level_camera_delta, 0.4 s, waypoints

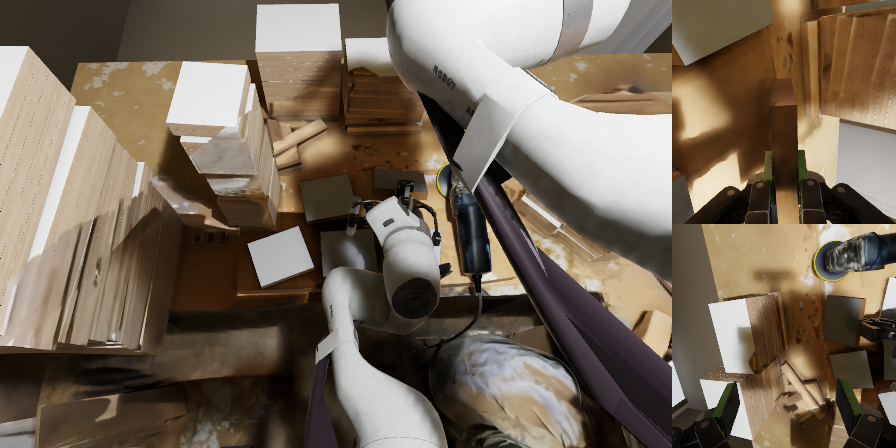R 174 429 453, 11 93 35, -6 36 -93, 88. L 162 754 394, 8 56 83, 6 -83 56, 20. Camera 822, 2 92 38, 100 -2 0

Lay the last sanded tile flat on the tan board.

R500500499500500501500 L500517496500501500513
